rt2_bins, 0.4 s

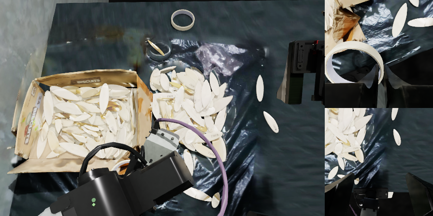R 277 -275 315, 50 0 -87, 0 -100 0, 87. L 114 41 169, 32 -15 -94, -42 -91 1, 8. Camera 98 2 699, 36 -1 -93, -2 -100 0

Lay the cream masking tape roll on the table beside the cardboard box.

0 128 128 128 128 128 128 0 98 127 102 127 127 127 255
